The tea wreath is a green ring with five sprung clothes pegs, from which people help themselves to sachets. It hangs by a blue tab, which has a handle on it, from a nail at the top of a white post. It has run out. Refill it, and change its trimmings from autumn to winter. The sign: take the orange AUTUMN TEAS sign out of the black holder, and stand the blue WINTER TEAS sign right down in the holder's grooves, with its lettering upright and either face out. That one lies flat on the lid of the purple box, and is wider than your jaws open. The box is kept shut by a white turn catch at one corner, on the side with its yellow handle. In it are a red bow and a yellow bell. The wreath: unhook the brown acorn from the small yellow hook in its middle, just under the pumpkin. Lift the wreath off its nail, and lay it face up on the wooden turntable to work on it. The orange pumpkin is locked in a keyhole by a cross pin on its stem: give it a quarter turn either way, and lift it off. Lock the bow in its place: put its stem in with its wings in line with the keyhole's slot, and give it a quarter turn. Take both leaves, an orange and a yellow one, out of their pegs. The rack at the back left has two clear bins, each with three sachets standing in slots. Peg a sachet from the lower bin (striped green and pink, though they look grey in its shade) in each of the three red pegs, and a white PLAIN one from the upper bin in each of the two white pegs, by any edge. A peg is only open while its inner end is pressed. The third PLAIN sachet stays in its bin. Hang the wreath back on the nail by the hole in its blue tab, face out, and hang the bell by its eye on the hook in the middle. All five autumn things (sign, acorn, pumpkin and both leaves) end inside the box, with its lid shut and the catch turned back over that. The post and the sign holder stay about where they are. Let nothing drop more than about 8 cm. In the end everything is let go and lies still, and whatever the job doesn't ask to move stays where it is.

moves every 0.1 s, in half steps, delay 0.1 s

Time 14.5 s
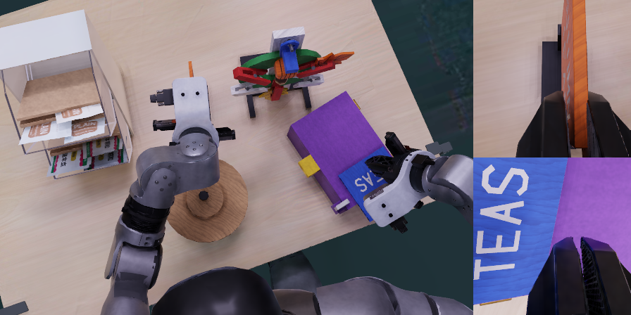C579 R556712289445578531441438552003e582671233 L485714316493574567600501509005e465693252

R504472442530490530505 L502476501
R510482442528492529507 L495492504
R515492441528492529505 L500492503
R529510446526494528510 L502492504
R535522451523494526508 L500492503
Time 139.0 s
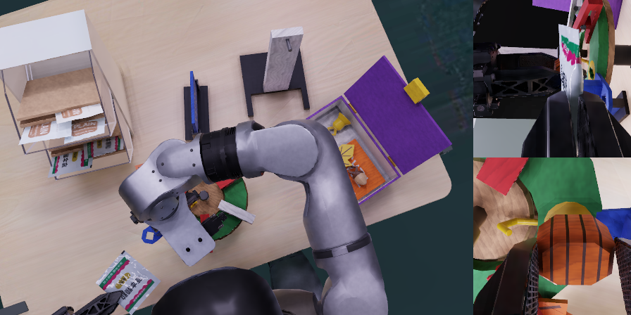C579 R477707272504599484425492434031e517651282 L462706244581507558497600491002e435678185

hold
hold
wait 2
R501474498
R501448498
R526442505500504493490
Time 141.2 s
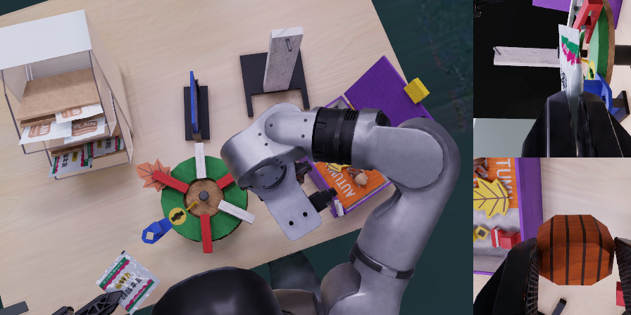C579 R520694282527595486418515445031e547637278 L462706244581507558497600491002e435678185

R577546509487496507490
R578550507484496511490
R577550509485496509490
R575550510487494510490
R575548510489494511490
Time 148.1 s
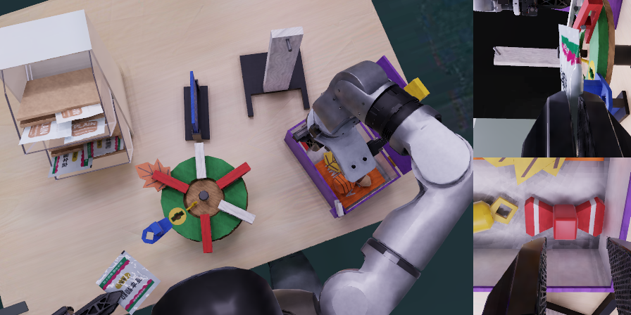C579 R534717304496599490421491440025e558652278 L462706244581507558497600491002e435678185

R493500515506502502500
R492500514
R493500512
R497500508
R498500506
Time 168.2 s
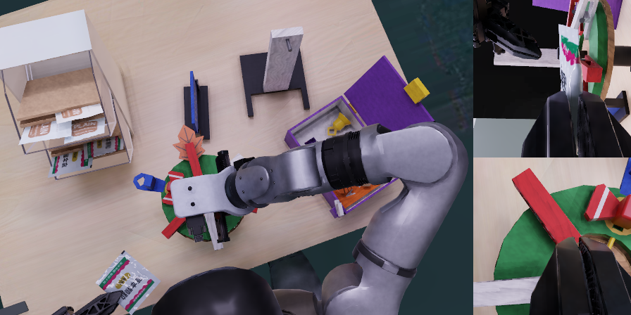C579 R487702270433575497484489598000e549641279 L462706244581507558497600491002e435678185

R490516497496506502500
R492514497
R493512500e497520510
R493512502e498520509
R490510503502502501500
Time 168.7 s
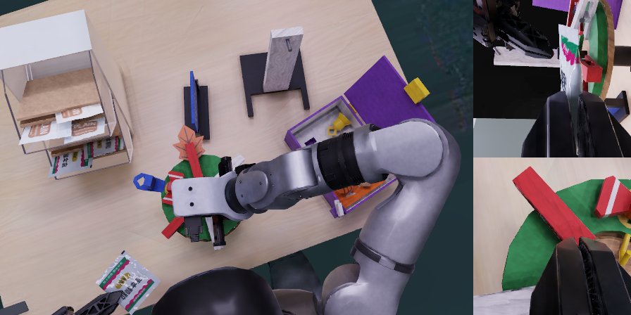C579 R487705268433575497489494599000e548643280 L462706244581507558497600491002e435678185

R491508505
R493504502
R494500501
R494498501
R494498501
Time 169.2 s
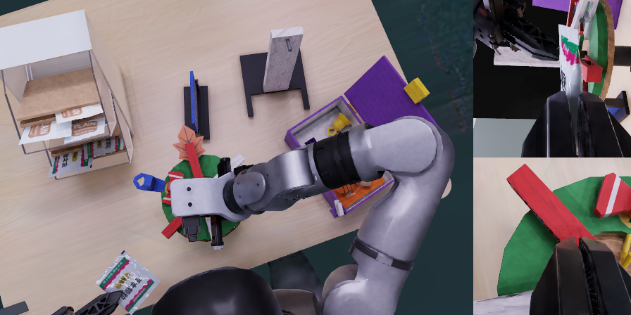C579 R486707269434575499490493599000e548645281 L462706244581507558497600491002e435678185

R496500499
R496498499
R496498499
R496498499
R496498499
R496498499
R496498499
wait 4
L506510525508502499499
L513520545511504499499
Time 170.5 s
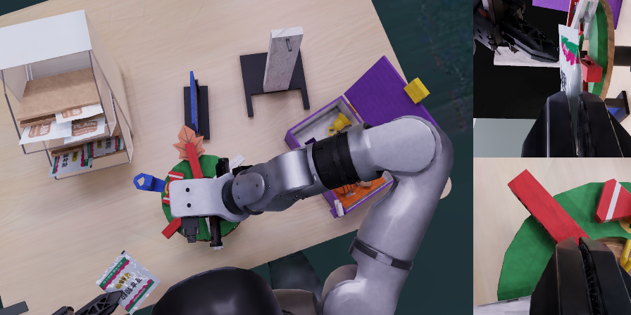C579 R486706268433574498490493599000e547645282 L462706244581507558497600492002e434679185

L514524544508504499499
R498506499 L514536524501506498499
R497512498 L510538513501510498499
R495514496 L510538510501510498499
R498510499 L508530506498508499499
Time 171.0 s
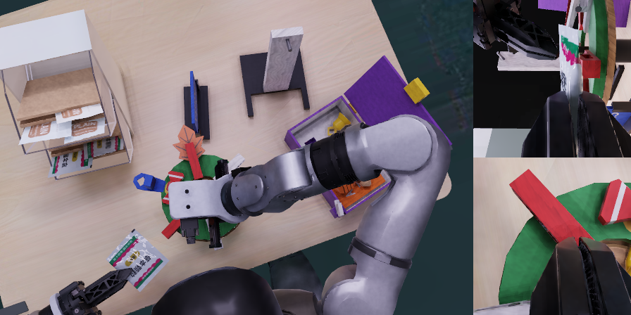C579 R485707268433574498490493599000e547646282 L465711252584502554498600500002e433686192

R500506500 L506518502
L503508500
R503510500
R504516498
R504518498
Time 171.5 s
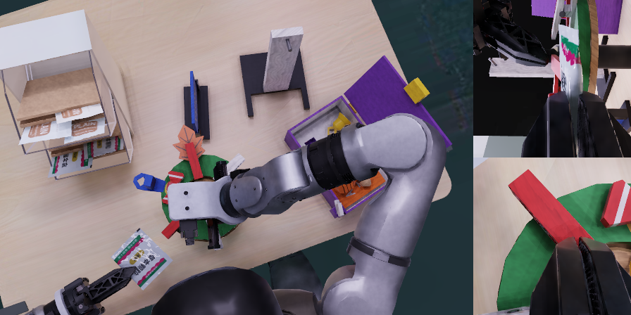C579 R485709268433574498490493599000e546647283 L466714252585502552498600499002e433688194

R503510500 Le492490504
R507514500 Le492490504
R508518499
R510522497e505520504 L500498503
R508522496e505520504
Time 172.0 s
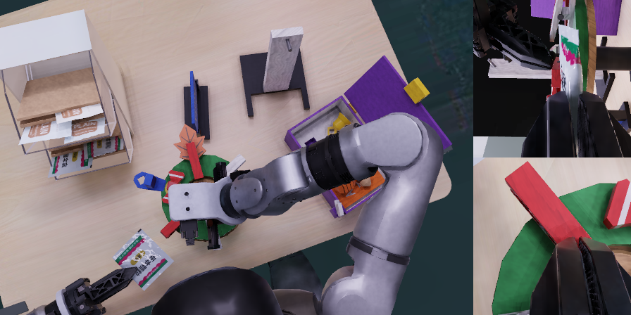C579 R484711268431573499491492599000e546649283 L466714252585502552499600499002e433687195

R508514496
R511514496499498494500
R512514494498498493500
R512514494498498493500
R513514493498498493500
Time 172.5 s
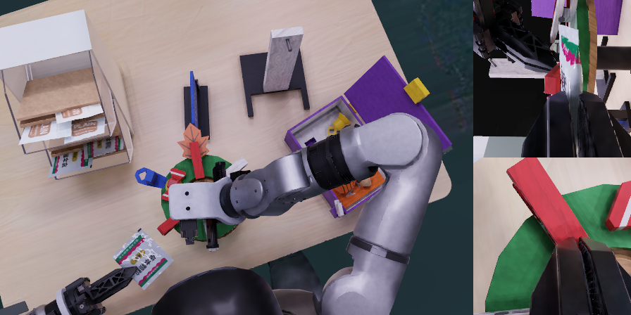C579 R484711268430571500491491599000e547651284 L466714252585502552499600499002e432687195

R513514493498498493500
R513514493498498493500
R513514493498500493500
R513514493498500493500 L498500506
R513514493496498492500 L497502510
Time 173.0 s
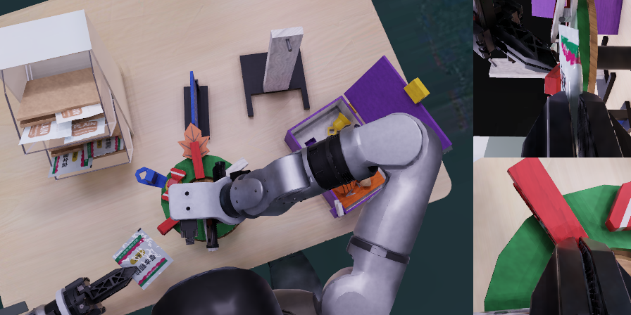C579 R484711269430571500491491599000e547651284 L466714252585502552499600499002e432687195

R513514493496498492500 L497504510
R515514494496498492500 L503506510
R513514493496498492500 L510506510
R513514493498498493500 L510504510
R513514493498498493500 L511500511
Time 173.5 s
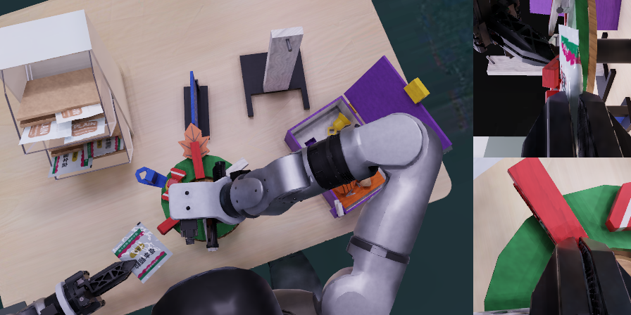C579 R484711269430571500491491599000e547651284 L466715255585502552498600499002e432688197

R513514493498498493500 L514500511
R513514493499500492500 L516500512
R513514493497500490500 L516500512
R515514491496498492500 L516498512
R513514493496498492500 L517498511
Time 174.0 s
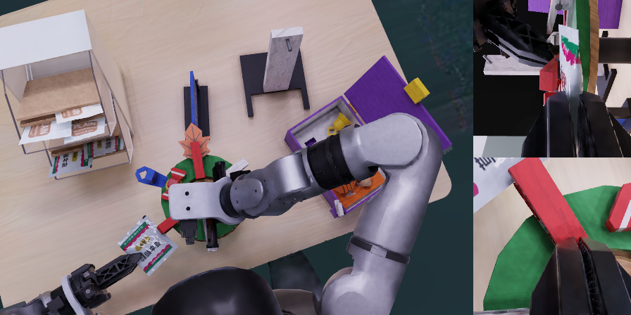C579 R484711269430571501491491599000e547651284 L468715258585503552498600499002e433690198

R513514493498498493500 L517498511
R513514493498498493500 L516498512
R513514493498498493500 L516498512
R515514494496498492500 L512498507
R513514493496498492500 L508498503
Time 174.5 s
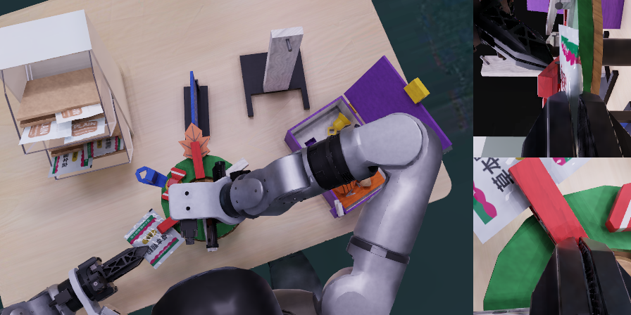C579 R484711269430571500491491599000e547651284 L470715260585503552498600498002e433691199

R513514493496500492500 L504498501
R513514493497500490500 L504498501
R513514493499500492500 L504498501
R513514493498498493500 L504498501
R513512493498498493500 L504498501
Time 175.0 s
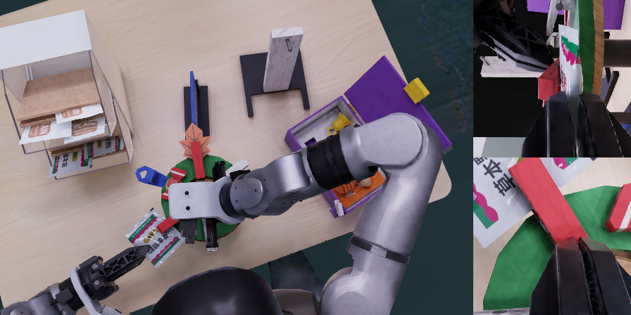C579 R483711269430571501491491599000e547651284 L470715260585503552498600498002e434692199

R513514493496498492500 L504498501
R513514493496498492500 L504498501
R513514493496498492500
R515514491498498493500
R515514491496498492500
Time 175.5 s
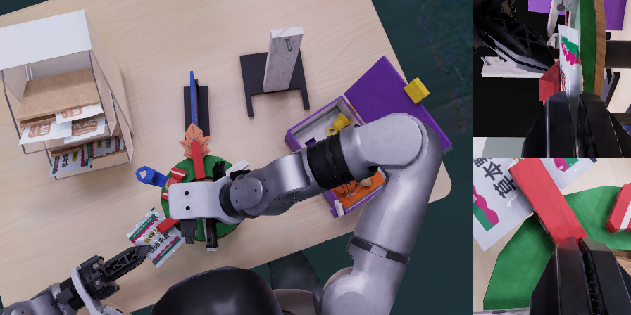C579 R483711269430571500491491599000e547651283 L471715260585502552498600499002e434692200

R513514493497498490500
R515514491497498490500
R513514493498498493500 L500502500
R513514493498498493500 L502506501
R511492499498498493500 L502506501
R509470505496498492500 L500506500
R524468498498488493500 L498504499
R536474490498480496500
R551490479500468497500 L497502500500500500519
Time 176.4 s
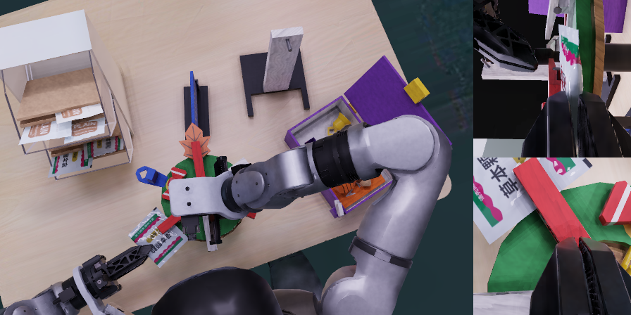C579 R486707269432573497488492599000e549648282 L472715260586502552499600499002e434692200

R560498471500460497500 L497502500500500500519
R563508470500458497500 L479502479499500502514
R562512469500458497500 L461502459
R540528475501472498500 L447500454498496503500
R521542483501486498500 L442496463500492503500
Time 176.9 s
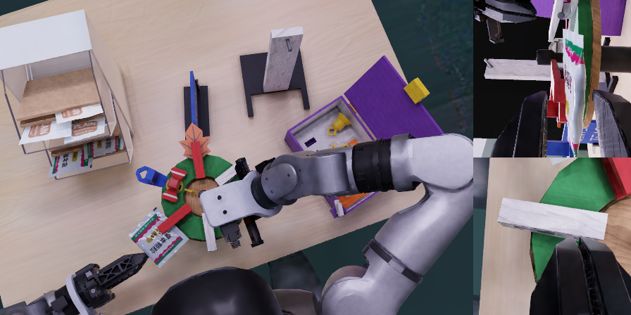C579 R498707266435573480463492593000e559647277 L468715256586501551500600498020e433690198

R506534489 L445492493496478502500
R502516497e502516504 L448488518492468504500
R488504496500508500500e495512506 L451478541489460501500
R474500488500516500500 L452474546487458500500
R462498483498522499500 L450464555485462503500
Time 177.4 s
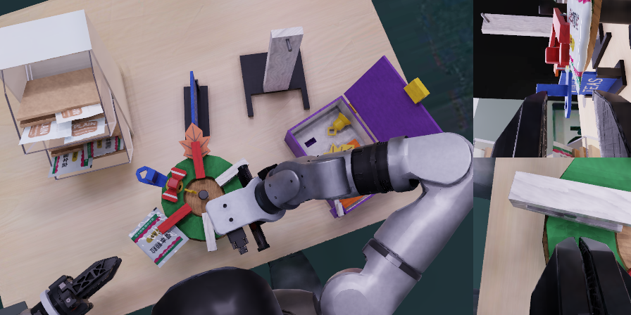C579 R498712265435573479461491592000e558651278 L458713257575506566500600492020e432685194

R462500483497526498500 L451456561484464505500e484460495
R462498493497524498500 L454448566481472508500
R466498499498522499500 L457446568480476507500
R472498504498518499500 L468456558481482505500
R474498508500518500500 L468454558481484505500
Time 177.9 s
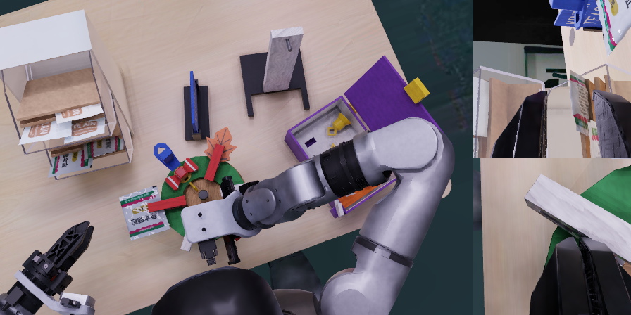C579 R489712262433573489475492597000e550652283 L448705270559520578497597477020e428676194

R474498510498518499500 L468454558478484509500
R473498512500518500500 L466452560478484509500
R483498509500512500500 L465454559475480506500
R492496507 L460454558472478506500
R498496503 L467468540479482504500
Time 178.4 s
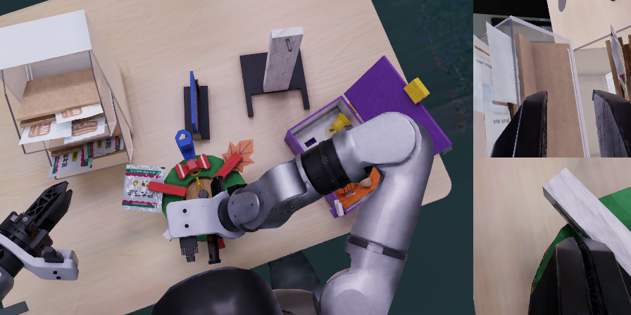C579 R484712263433574496486493599000e545653284 L442695282549537579493592461020e425665201

R505480504500498500500 L467474533477478500500
R511462506500496500500 L463472532474472500500
R524454528505490494514 L459462534474466500500
R532460540507484485513e531466479 L459468527474464498500
R528474542508486486510e522480484 L467480517480472500500
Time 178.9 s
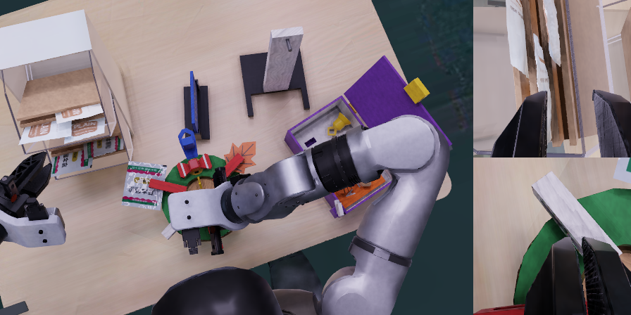C579 R486706266433574495483491598008e548649282 L436689289537551578501584445020e424662206

R529482550512482484512 L465476519480470500500
R533484556515474481511 L463474522478468499500
R538490562520470477512 L469478517486474499500
R540498559518468476506 L476494504490484500500
R542504553518468476509 L483498499496492502500
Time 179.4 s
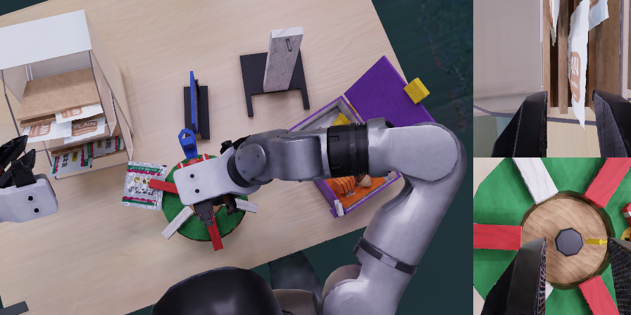C579 R493702277445583491464486592027e551645280 L432685293525561575513575435020e423661210

R540502553519468479506 L486490502502494504500
R538502549519468479509 L488488503505496504500
R538502549519468479506 L488488503505496504500
R535500547519468479509 L488486503505496504500
R530500543516472482506 L488484503505496504500
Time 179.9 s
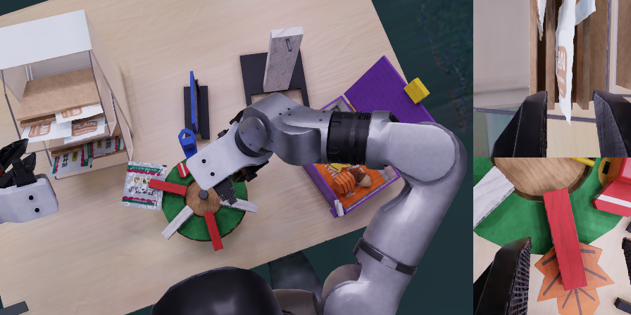C579 R501703287461591489441484579040e551644280 L431687292524563574514573433020e423662210

R525498537514478485500e500506503 L488484503505496504500
R516498525509486492500e503508502 L486484505505496504500
R511496519506490495506 L486486505505496504500
R509494517506490495506 L488486503505496504500
R511496519506490495500 L488486503505496504500
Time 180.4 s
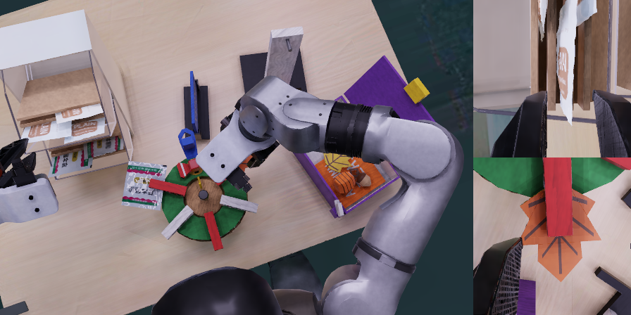C579 R504703293470595491428484568048e550645280 L432686292524563574514573433020e423661210

R512498517506492495500 L488486503505496504500
R509498515505492494500 L486484505505496504500
R510498513505494494500 L488484503505496504500
R511498516505494494500 L488484503505496504500
R509496512505496496500 L488486503505496504500
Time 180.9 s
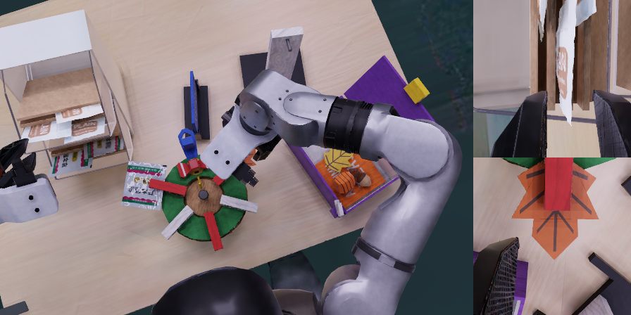C579 R506703296474596492423485562050e550645281 L432686292524563574514573433020e423662210

R505496509 L486486505505496504500
R502496504 L486486505505496504500
R500496503 L488486503505496504500
R500496503 L488486503505496504500
R500496503 L488484503505496504500
R500496503 L486484505505496504500
R500496503 L486484505505496504500
R500496503 L488484503506496505500
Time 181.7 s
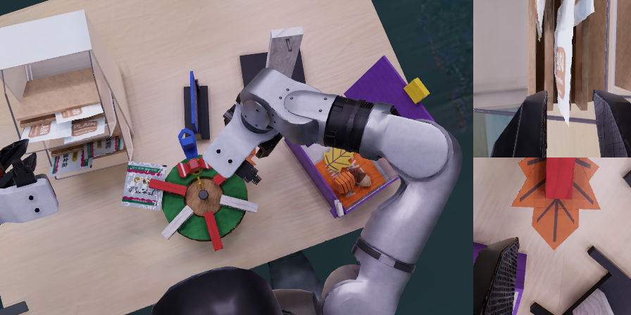C579 R507703297476597493422485561050e550645281 L432687292524563574514573433020e423662210

R500496503 L488486503505496504500
R500496503 L488484503505496504500
R500496503 L488480506506496505500
R500496503 L489484504505496504500
L489484504505496504500
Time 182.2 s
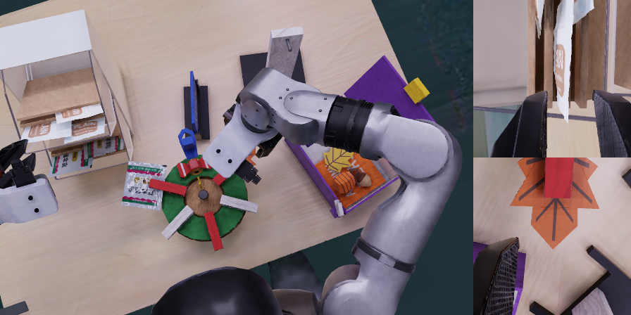C579 R507703297475597493422485561050e550645281 L431687292524563574515573433020e423661210

L489482504506498505500
L489482504506498505500
L488482506506498505500
L486484505505496504500
L486484505505496504500
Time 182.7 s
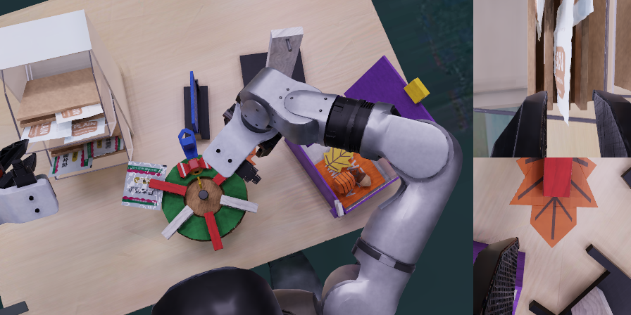C579 R507702297475597493422484561050e550645281 L432687292524563574514573433020e423661210

L486486505505496504500
L486484505505496504500
L486484505505496504500
L489484504505496504500
L489486504505496504500
L489486504506496505500
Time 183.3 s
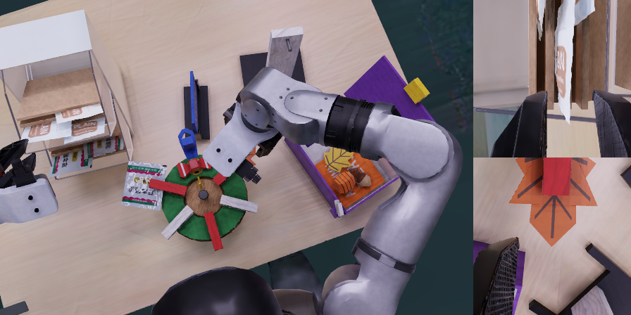C579 R507702297475597493422484561050e550645280 L431686292524563574514573433020e423661210

L488484506506496505500
L486484505505496504500
L486484505505496504500
L488486503505496504500
L486486505506496505500
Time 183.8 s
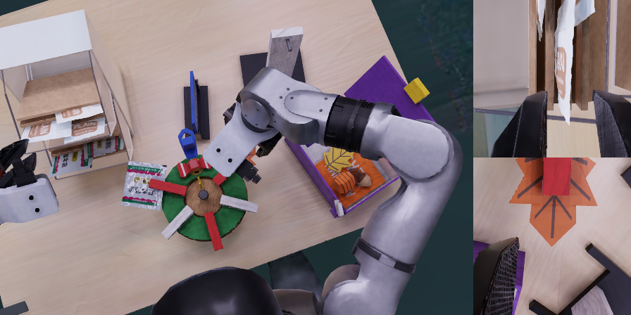C579 R507702297475597493422484561050e550645280 L432686292524563574514573433020e423661210

L486484505506496505500
L486482505506496505500
L488484503505498504500
R513514500500504500500 L487494513505498504500
R525526497500510500500 L487504523505496504500
R521524496498508499500 L488512531505496506496
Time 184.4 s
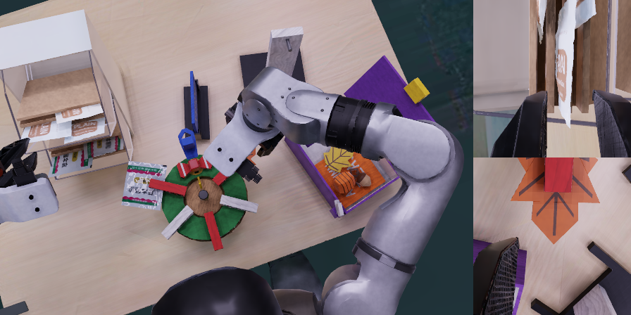C579 R508703298475597494423484562050e550645280 L432687293525562574514573433020e423662211

R510516493 L488516531502494507500
R499524494498500499495 L490512533502494507493
R496538495498500499495 L488510531502494504495
R493548492498498499494 L486504522502494504500
R492550494 L484498511502494504500
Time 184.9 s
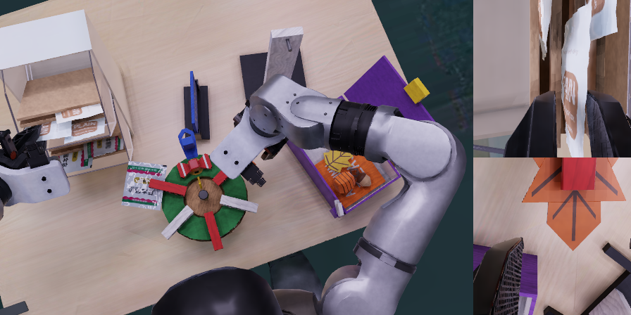C579 R510708297475597494425485565045e551647281 L433691299525562574514573434012e423668217

R496534499 L484490505504496505488
R500518500 L486488505504496505488
R500506500 L488488503504496505500
R500504497 L488488503504496505500
R501504496 L489488504505498504500
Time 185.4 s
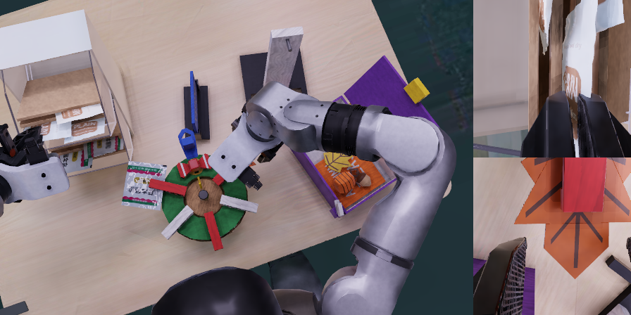C579 R509713297475597494425485565043e550649282 L433692300524563574515573433002e423668217

R501504496 L488488503505498504500
R501504496500500500467 L488488503505498504499
R501504496500500500467 L488488503504496505499
R501504496499498502480 L488488503504496505499
R501504496497498500484 L488488503502496504499
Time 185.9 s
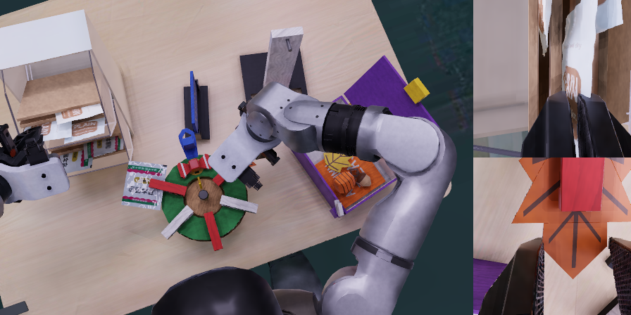C579 R509713297475597495425484565027e550649282 L433692300524563574514573434002e423668217

R500504497498498499485 L488488503503496502499
R501506496498498499485 L488488503503496502499
R511506506 L486488505505496504499
R519504517 L486488505505496504499
R528504526 L486488505505496504499
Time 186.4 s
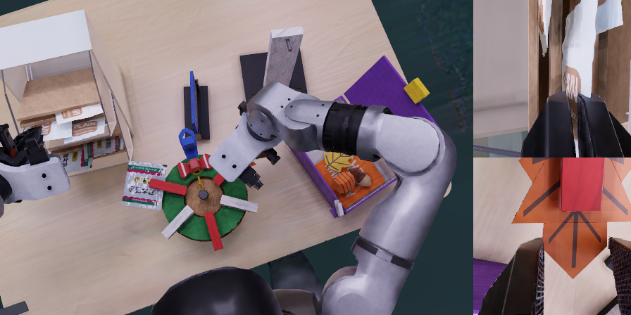C579 R509713297475597494425485564027e550649282 L433692300524563574514573433002e423668217

R531504532 L488488503505496504499
R535504530 L488488503505496504499
R538504527 L488490503
R553504516500504500490 L490488503
R563504503498502499490 L490488503
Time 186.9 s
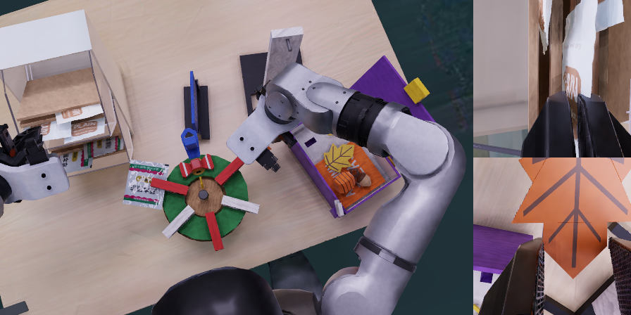C579 R516713304475597495426484565027e554650280 L432692300524563574514573434002e423668217

R577506491495506496490 L490488503
R579508483491508495490e549510469 L490488503
R583510478491512495490e550512465 L490488503
R577504481492510497490 L490488503
R574500486496508499490 L490490503
